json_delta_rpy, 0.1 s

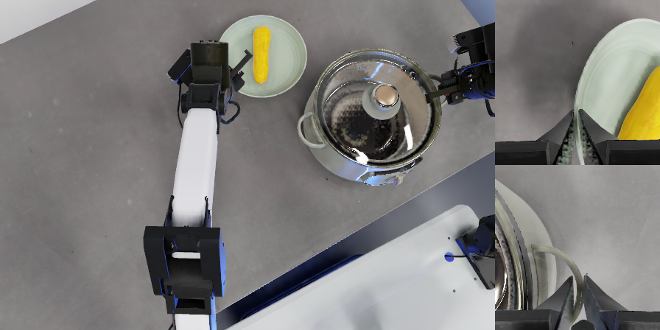R 296 -361 112, 35 -6 -93, -16 -99 1, 8. L 523 2 58, 43 -34 -83, 20 -87 46, 3. Camera 184 124 809, 21 -10 -97, -45 -89 0

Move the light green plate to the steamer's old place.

{"right": {"grip": 0.00}, "left": {"position": {"x": -0.4, "y": 0.1, "z": -0.1}, "grip": 0.00}}
